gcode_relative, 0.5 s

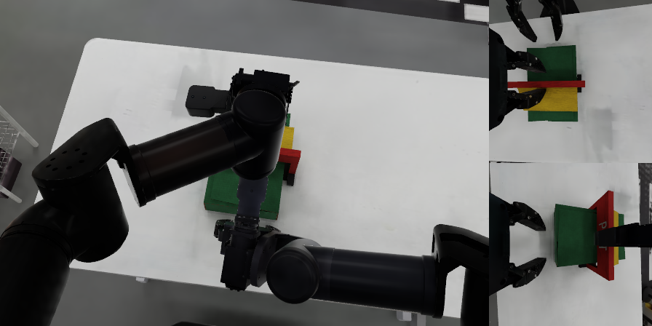R 341 44 45, 38 -2 -93, -4 -100 0, 70. L 493 48 107, -1 0 -100, 100 -4 -1, 42. Camera 141 28 926, 37 4 -93, 12 -99 0

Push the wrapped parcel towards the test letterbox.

T1 G91 G1 X-15.4 Y-41.9 Z37.5 A-0.1 B0.0 C0.0 S70.1
T2 G91 G1 X-7.6 Y46.7 Z37.1 A-0.1 B-0.1 C0.2 S43.5
